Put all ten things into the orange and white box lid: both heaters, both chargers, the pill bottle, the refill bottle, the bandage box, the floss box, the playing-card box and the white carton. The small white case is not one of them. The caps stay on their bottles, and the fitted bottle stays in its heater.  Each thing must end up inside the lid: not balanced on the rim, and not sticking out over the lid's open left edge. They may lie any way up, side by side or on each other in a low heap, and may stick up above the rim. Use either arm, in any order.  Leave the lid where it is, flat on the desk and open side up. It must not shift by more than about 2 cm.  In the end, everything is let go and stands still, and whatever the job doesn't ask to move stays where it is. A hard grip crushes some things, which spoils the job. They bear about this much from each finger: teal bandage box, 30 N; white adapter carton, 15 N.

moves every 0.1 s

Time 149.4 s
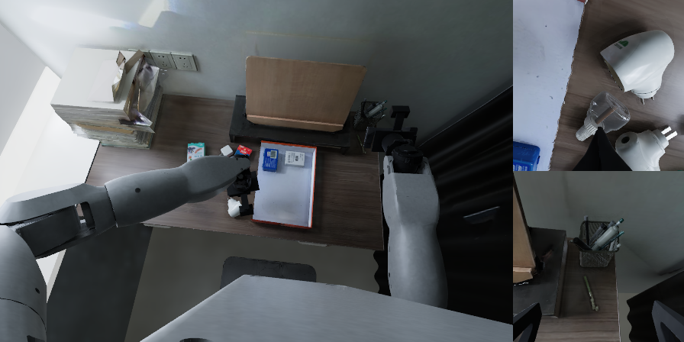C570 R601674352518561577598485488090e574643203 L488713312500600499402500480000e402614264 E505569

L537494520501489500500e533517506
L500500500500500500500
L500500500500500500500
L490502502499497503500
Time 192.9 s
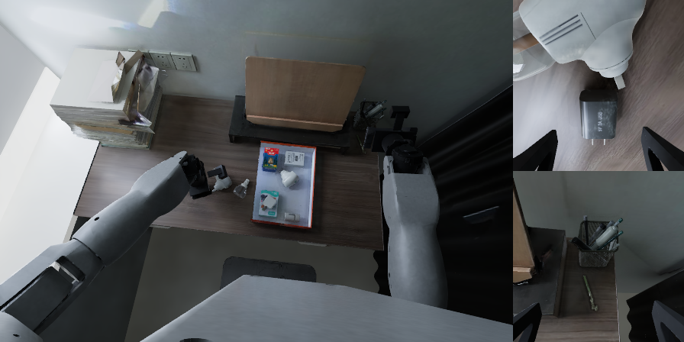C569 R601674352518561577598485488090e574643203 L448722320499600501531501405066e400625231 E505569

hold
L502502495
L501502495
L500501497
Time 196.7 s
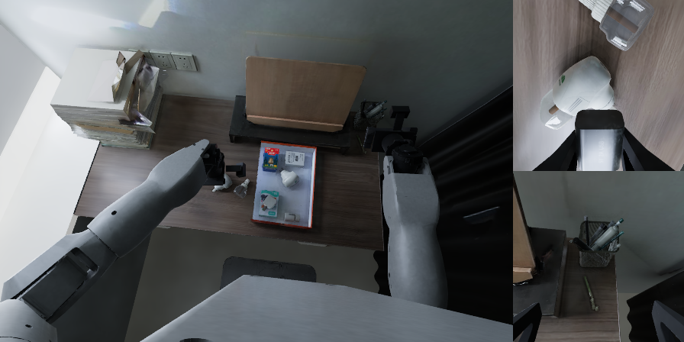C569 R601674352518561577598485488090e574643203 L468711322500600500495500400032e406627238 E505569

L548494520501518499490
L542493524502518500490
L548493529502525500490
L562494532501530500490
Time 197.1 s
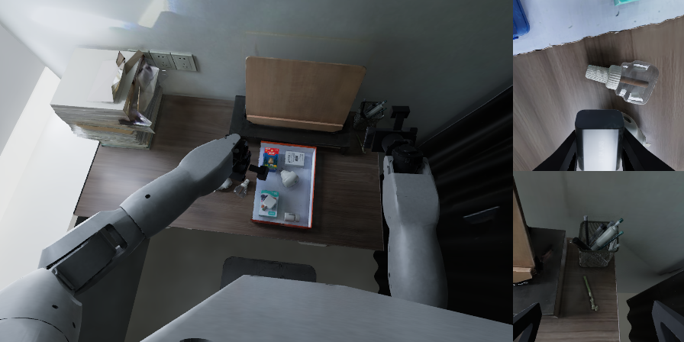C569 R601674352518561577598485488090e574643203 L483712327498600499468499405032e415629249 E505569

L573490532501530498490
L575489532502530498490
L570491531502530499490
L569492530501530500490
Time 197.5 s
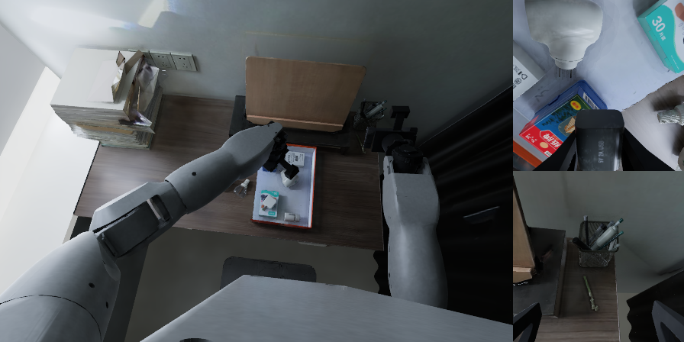C569 R601674352518561577598485488090e574643203 L511711336500600499430500429032e435628265 E505569

L567500528501528499490
L563505526502525499490
L541504517501515500490
L524507511500508500490
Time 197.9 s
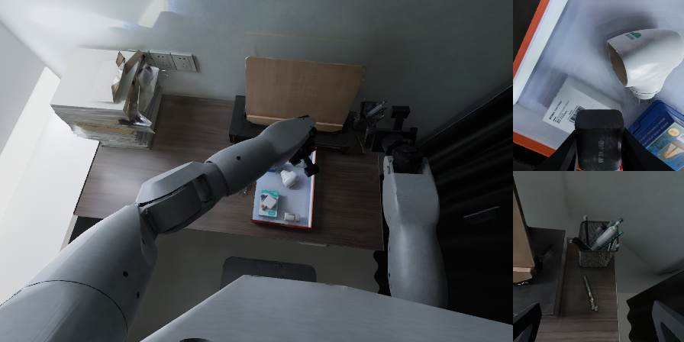C569 R601674352518561577598485488090e574643203 L536714343501600500410501457032e457625276 E505569

L514515510500507500490
L502519509500504501490
L499514506
L498507504
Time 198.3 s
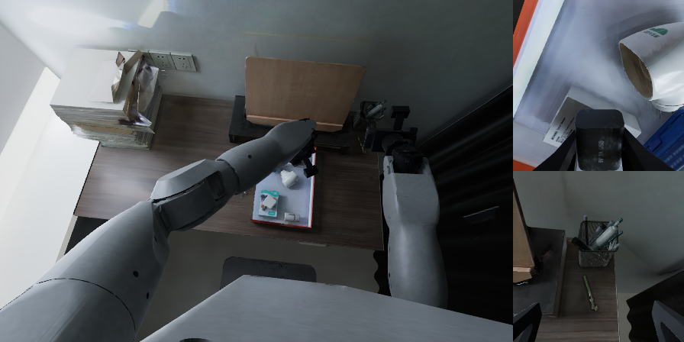C569 R601674352518561577598485488090e574643203 L536721345501600499408500461032e463624277 E505569

L498502505
L499498504
L500496504
L500496504
L499497504
L499497503
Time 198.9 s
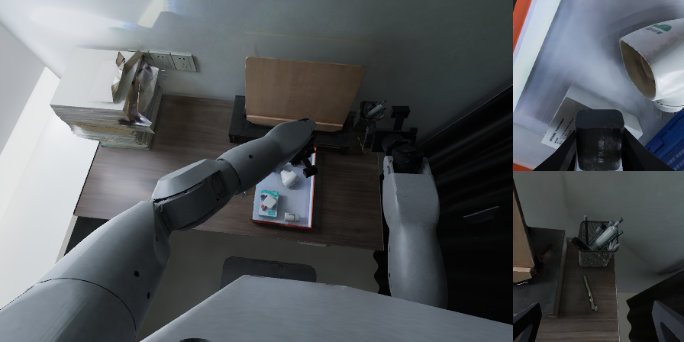C569 R601674352518561577598485488090e574643203 L536722345501600499408500461032e464623277 E505569

L500497503
L499498502
hold
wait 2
L500499500501500500515
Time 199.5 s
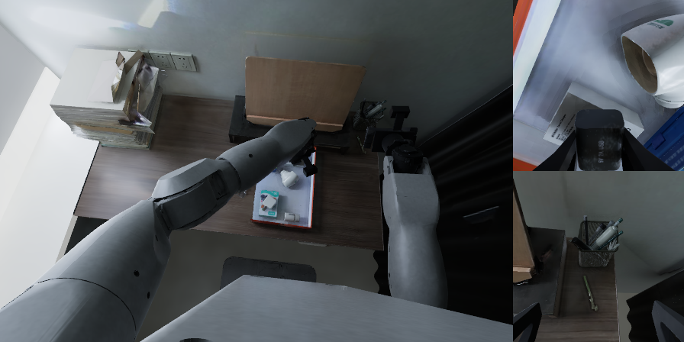C569 R601674352518561577598485488090e574643203 L536722346501600499408501461032e464623278 E505569

L500499500501500500515
L500498499500500500514
L499498500
L496493501
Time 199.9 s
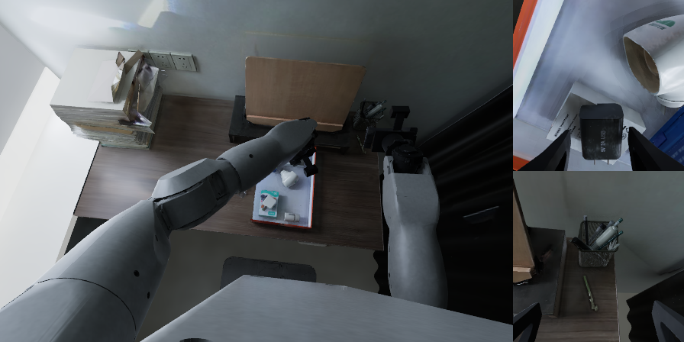C569 R601674352518561577598485488090e574643203 L536721346501600500408501462045e463623278 E505569

L493488502
L481477499500498500500
L469468496500496500500
L452477493501495500529
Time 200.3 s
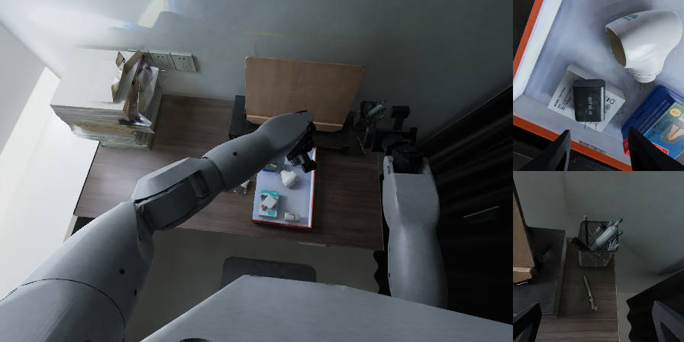C569 R601674352518561577598485488090e574643203 L533711346502600501408502461045e455623278 E505569

L457494491500496501529
L449503485499495502516
L465502486499496501500
L460500485499496500500
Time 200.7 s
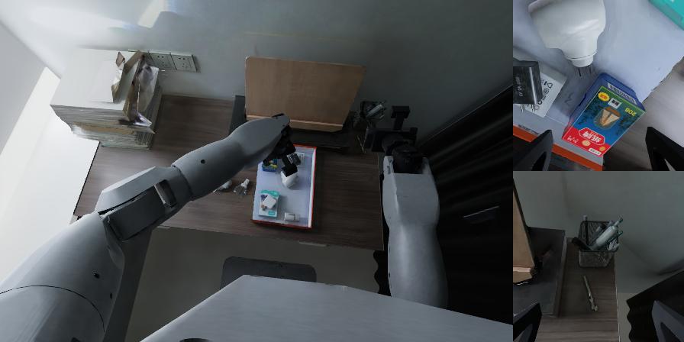C569 R601674352518561577598485488090e574643203 L514710342501600500411501455073e436624272 E505569

L465501491500496500500
L451499491500495500500
L460502491500496501500
L448503487499495501500
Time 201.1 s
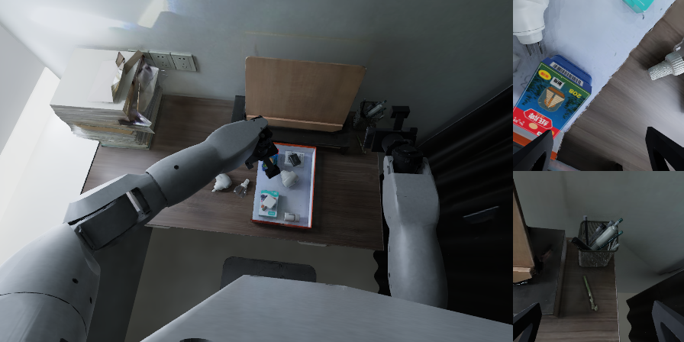C569 R601674352518561577598485488090e574643203 L498710340500600501413501450073e423623268 E505569

L462501490499496500500
L452500487500495500500
L462501491500496501500
L449502487500495501500
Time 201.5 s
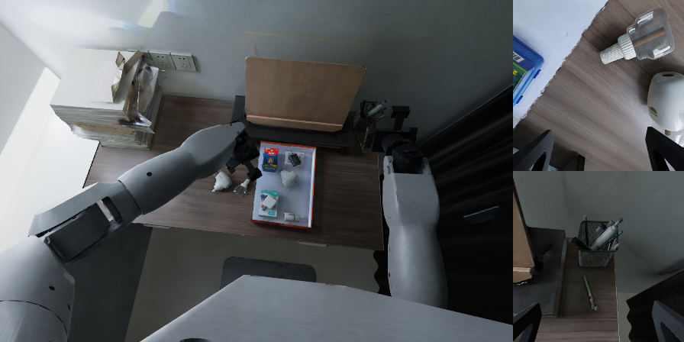C569 R601674352518561577598485488090e574643203 L483709337501600501416501445073e411621262 E505569

L435501485500493500500
L439505484499494500500
L445509487499495502500
L471513492499497502500
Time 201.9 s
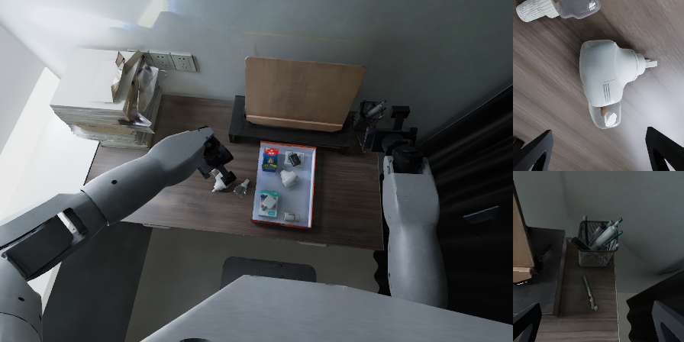C569 R601674352518561577598485488090e574643203 L463711333500600501421500439073e399616255 E505569

L495513495
L506508498
L506502498
L502500498
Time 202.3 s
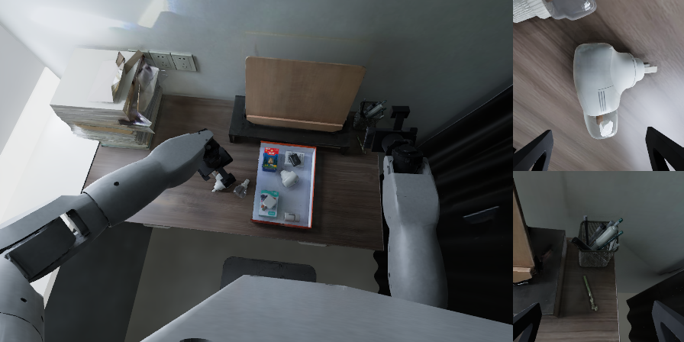C569 R601674352518561577598485488090e574643203 L462714332500600500422500438073e400617255 E505569

hold
hold
L503501497501501500500
L506503495
L505511494
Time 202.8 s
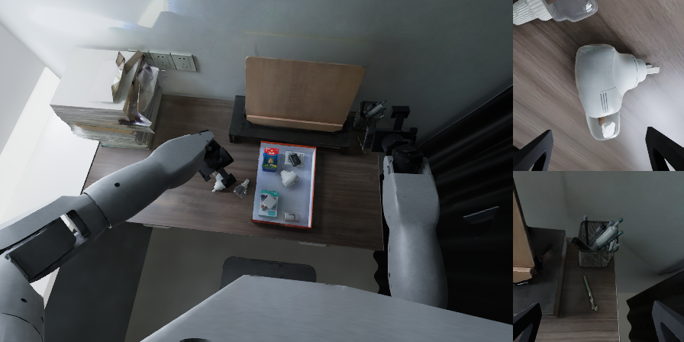C569 R601674352518561577598485488090e574643203 L462715332500600501421501439073e400617255 E505569

L503519494
L504523496
L502524496
L501522498
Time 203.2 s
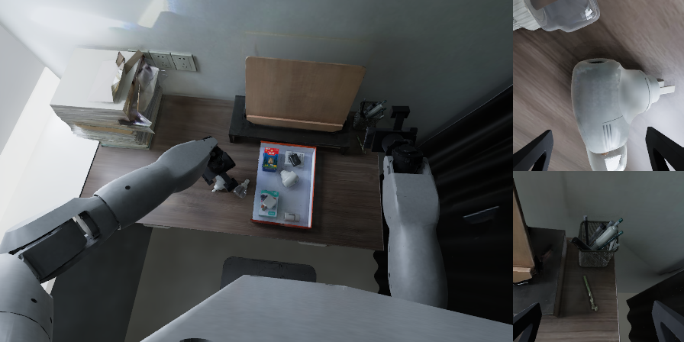C569 R601674352518561577598485488090e574643203 L464723331501600502421501439073e404620254 E505569

L500521499
L499515500
L498509500
L499503501
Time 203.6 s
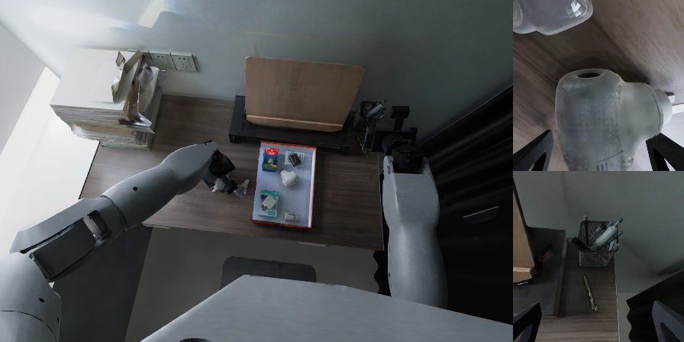C569 R601674352518561577598485488090e574643203 L463729331500600501421501439073e406622255 E505569

L500501500
L501500500500501500460
L501500499500501499460
L501500499499500499460
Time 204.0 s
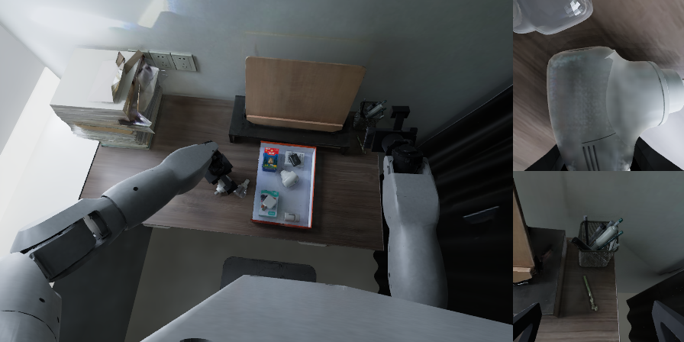C569 R601674352518561577598485488090e574643203 L463729331501600501420502439039e406622255 E505569

L500500499499500500461
L500500499500500500466
L500500499500500500466
L500499499500500500466
L497493501
L495486503
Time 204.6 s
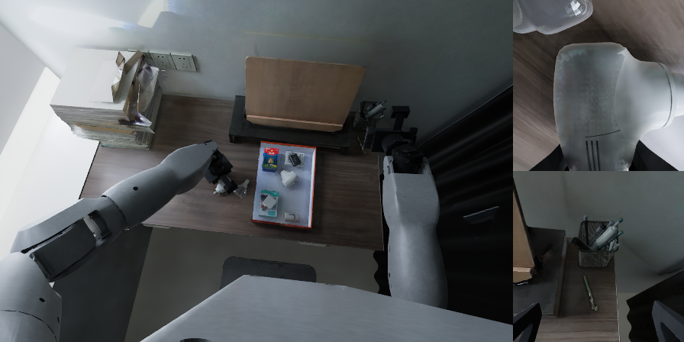C569 R601674352518561577598485488090e574643203 L463729331501600501420501439035e406621255 E505569

L498474502500501501490
L503465500
L523457498501504499490
L541453494501508499490
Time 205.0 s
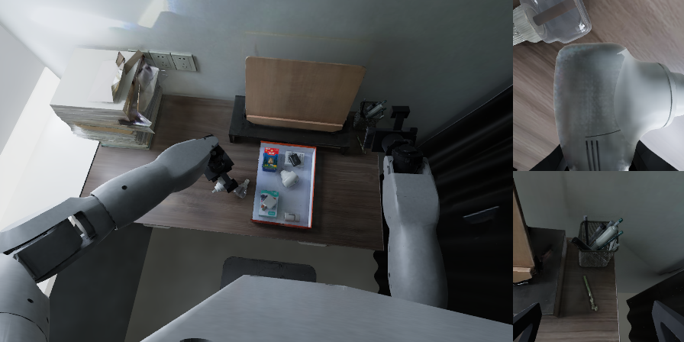C569 R601674352518561577598485488090e574643203 L466716329499600499418499443035e403619255 E505569

L560469488501511499490
L576486486501513498490
L582496482500514498490
L578496483500514498490
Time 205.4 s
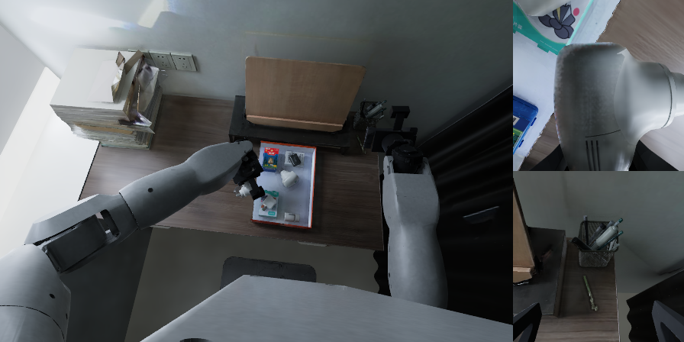C569 R601674352518561577598485488090e574643203 L493711321499600499409499459035e413623258 E505569

L573496485500513498490
L571494489501513499490
L572494490501513499490
L575493488501513498490
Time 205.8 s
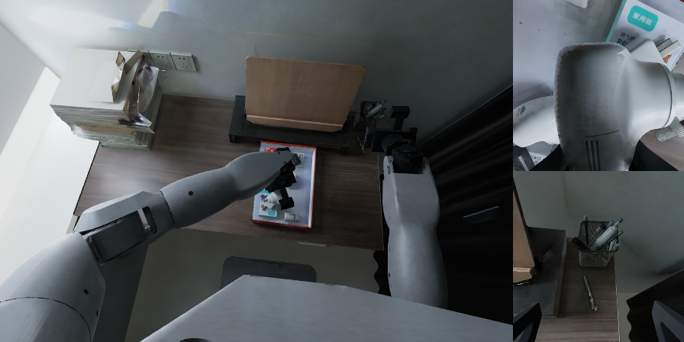C569 R601674352518561577598485488090e574643203 L519711315500600500403499476035e429628262 E505569

L565500487500511498490
L554507490500509499490
L530517496501504500490
L511524501
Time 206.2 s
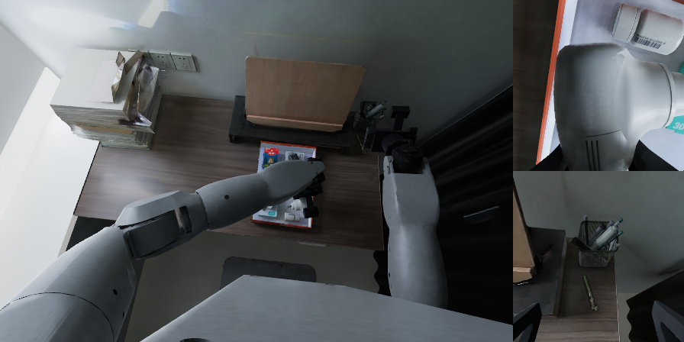C569 R601674352518561577598485488090e574643203 L538716311501600500401501487035e444631264 E505569

L500526502
L497524502
L499518501
L501514501
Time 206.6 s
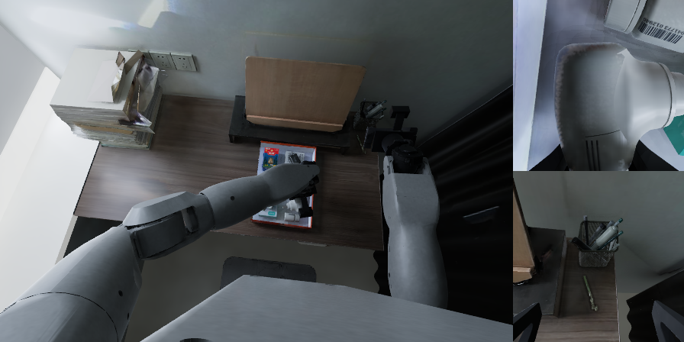C569 R601674352518561577598485488090e574643203 L535725313499600501401499485035e447631264 E505569

L501508500
L501504500
hold
hold
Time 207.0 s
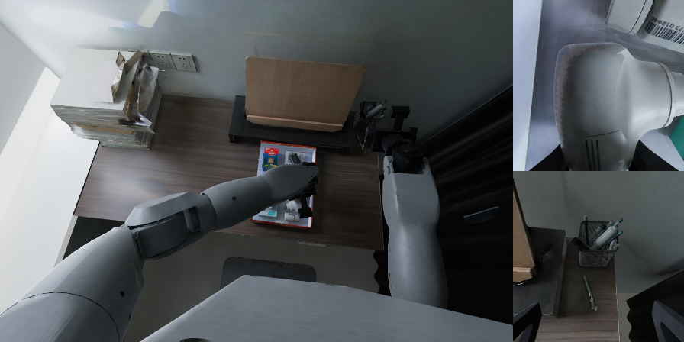C569 R601674352518561577598485488090e574643203 L535728313500600501401500485035e448632263 E505569

L502499499
L502499499
L501499499
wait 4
L500499500499501499521
L500498500499501499521
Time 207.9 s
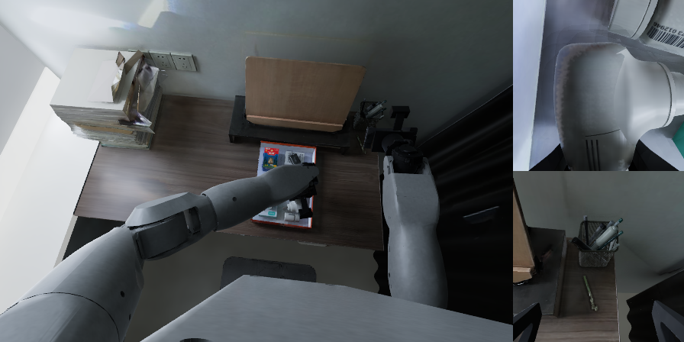C569 R601674352518561577598485488090e574643203 L536728312501600500401501487036e448632263 E505569

L498497501500500500519
L498497501
L497492502
L494488504
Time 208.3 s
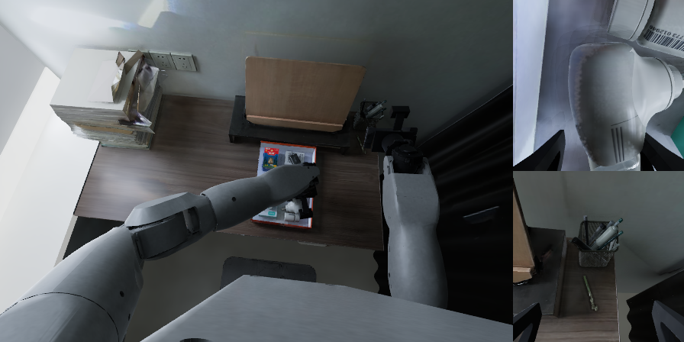C569 R601674352518561577598485488090e574643203 L536726312501600500401501487054e447632263 E505569

L494476503
L496467503
L491465503500503499500
L485468503500506499500
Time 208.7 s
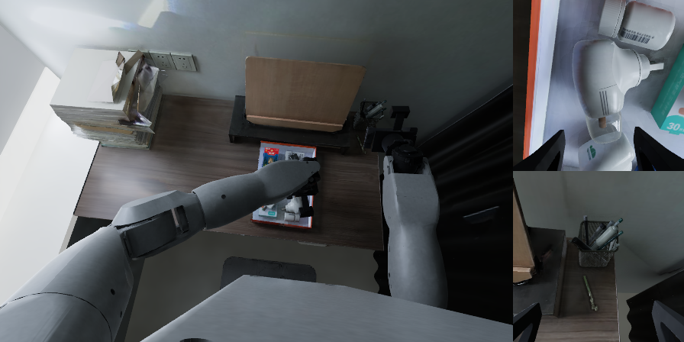C569 R601674352518561577598485488090e574643203 L534715311501600499400501490054e441630264 E505569

L461482506501514500524
L463493507501512501524
L449500508501514502513
L465500504500511501500
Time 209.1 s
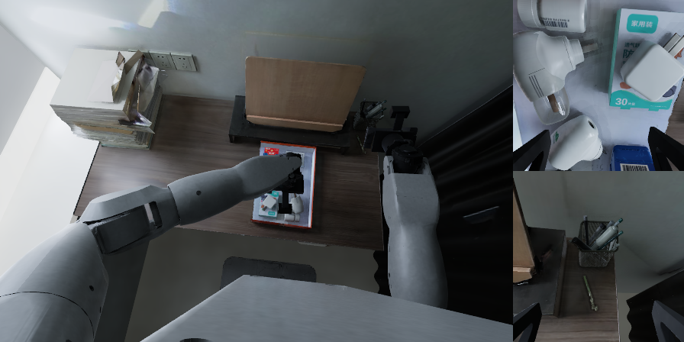C569 R601674352518561577598485488090e574643203 L522712313501600500400501506077e429626266 E505569

L450498503500518500500
L430498507501526500500
L413496511501531501500e431455512
L400498513501531503500e429447514
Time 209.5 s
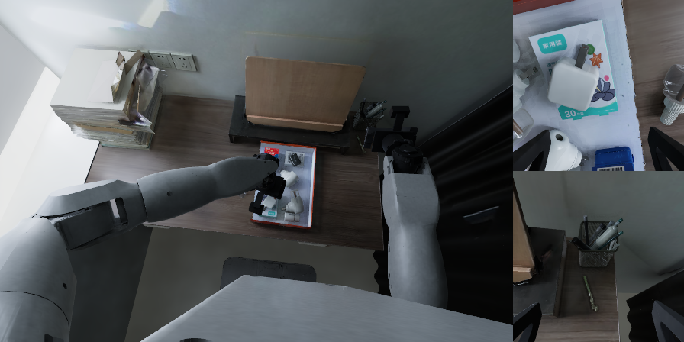C569 R601674352518561577598485488090e574643203 L502713313503600499407503537077e412618268 E505569

L416507513501524503500e448454515
L437513512501517502500e468465514
L467512512501507502500
L495510510
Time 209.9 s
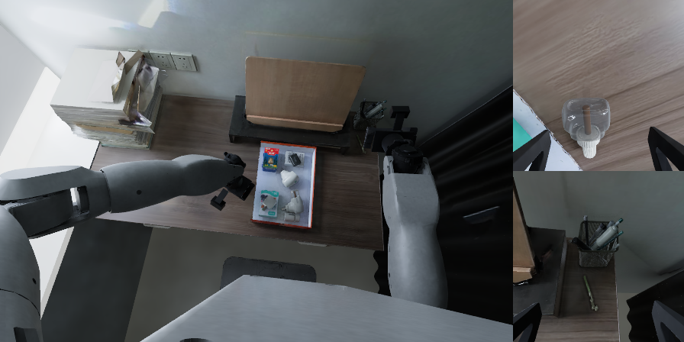C569 R601674352518561577598485488090e574643203 L479719316499600500416499554077e400607272 E505569

L509506501
L508503500e506497509
Le502494508
L500497503
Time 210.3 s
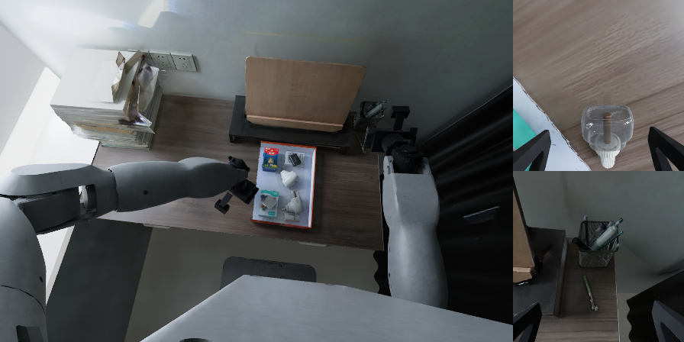C569 R601674352518561577598485488090e574643203 L483722313501600499417501556077e402607273 E505569

L500495507
L500496506
L499497503
L499498502
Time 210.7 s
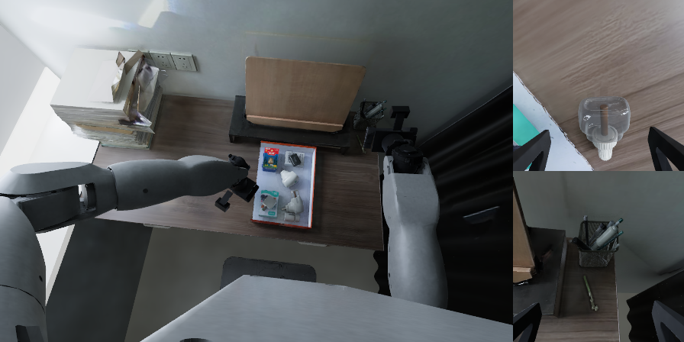C569 R601674352518561577598485488090e574643203 L483721315501600500417501556077e402607274 E505569

L500498501
L500498501
hold
L502501503500498500500
L503503504500497500500
L503510503
L506515498
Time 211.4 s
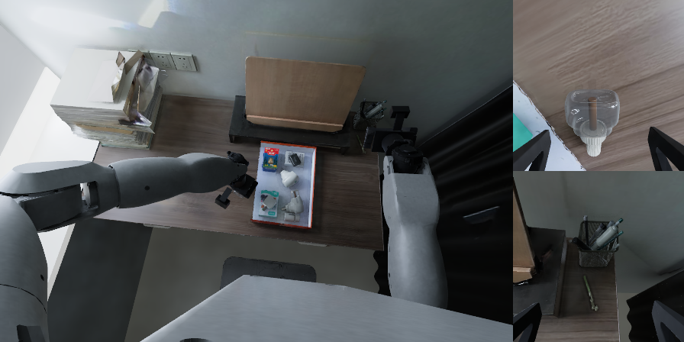C569 R601674352518561577598485488090e574643203 L483722319501600501415500552077e403607274 E505569

L505517496
L503519495
L499515495
L498510497
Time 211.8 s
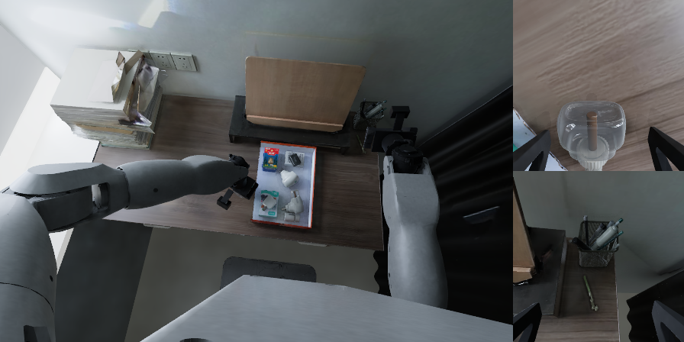C569 R601674352518561577598485488090e574643203 L483728319501600500415500552077e406610275 E505569

L499505498
L502502497
L502502496499500500460
L502502496499500500460
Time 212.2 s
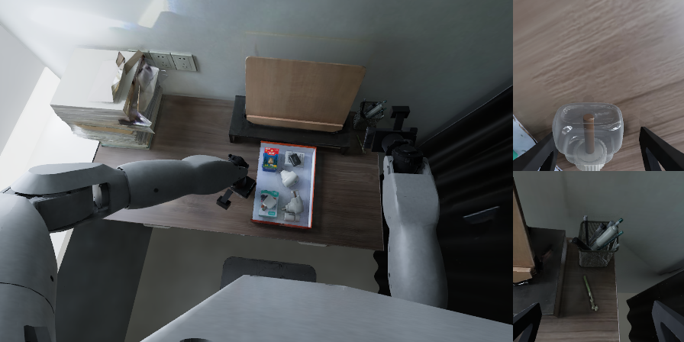C569 R601674352518561577598485488090e574643203 L482729319501600501415501552063e407610275 E505569

L502502496499500500460
L502501496500500500460
L502501496500500500460
L502501496499500500460
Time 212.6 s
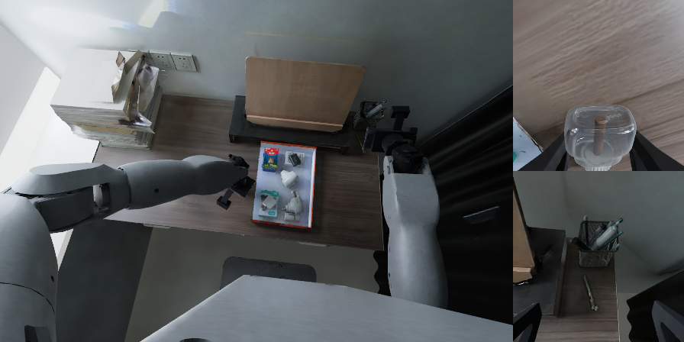C569 R601674352518561577598485488090e574643203 L482729319500600501415500552045e407610274 E505569

L502501497499500500460
L502501497
L502500497
L502501497
L502501497
L502494499
